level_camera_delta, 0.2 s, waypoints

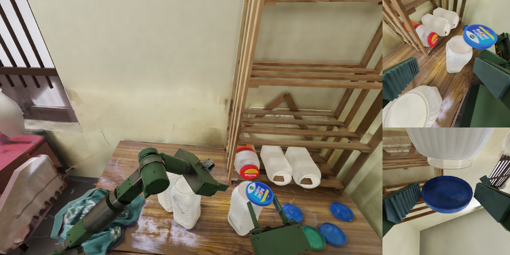R 236 551 365, -21 -33 92, -98 1 -21, 84. L 83 493 425, 66 66 35, 47 -1 -88, 86. Base. Camera 806, 0 56 83, 100 1 0

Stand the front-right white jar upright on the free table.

R496505513500500500489 L500500500500500500499 B500500500
